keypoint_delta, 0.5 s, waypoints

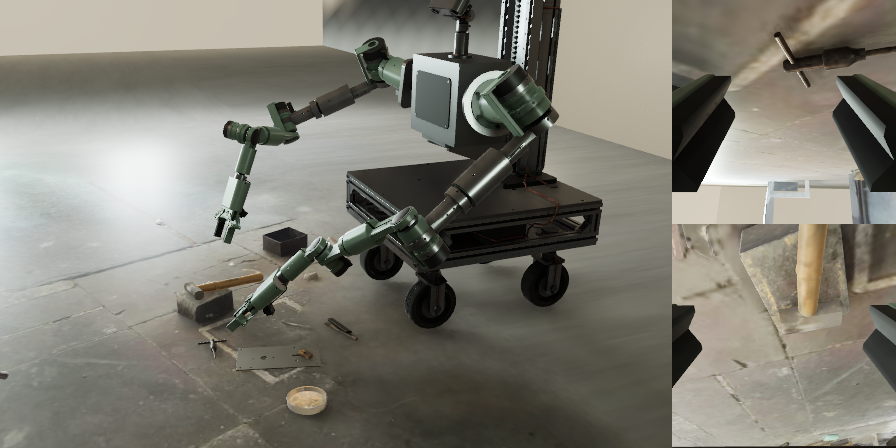R -352 742 1888, -30 91 -28, 48 -11 -87, 75. L -276 871 1611, -69 71 13, -15 3 -99, 49. Camera 946, 0 34 94, 100 0 0

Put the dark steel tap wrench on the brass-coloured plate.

R500500500498501503503500496 L489511507504500507496501483
